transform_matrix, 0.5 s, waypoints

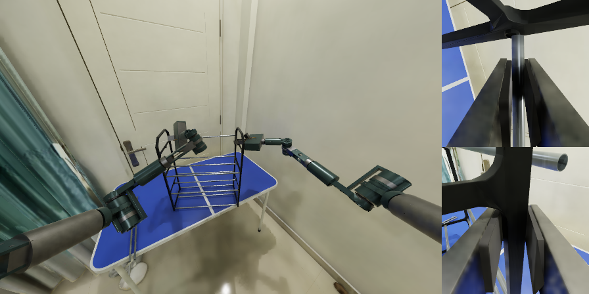R 804 -95 389, 41 89 -20, 91 -42 0, 15. L 765 272 425, 73 54 -42, 46 8 89, 7. Base. Camera 99 -1 730, 88 0 -47, 1 -100 0
right matrix: 0.086 0.909 0.408 0.804 0.179 -0.417 0.891 -0.095 0.980 -0.004 -0.199 0.389; gripper: 0.015
left matrix: -0.511 0.458 0.727 0.765 0.838 0.076 0.541 0.272 0.192 0.885 -0.423 0.425; gripper: 0.007
base: 0.000 0.000 0.000

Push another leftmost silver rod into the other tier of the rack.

right matrix: 0.087 0.908 0.410 0.805 0.178 -0.420 0.890 -0.097 0.980 -0.005 -0.198 0.389; gripper: 0.010
left matrix: -0.514 0.458 0.725 0.765 0.836 0.077 0.543 0.277 0.193 0.885 -0.423 0.421; gripper: 0.000
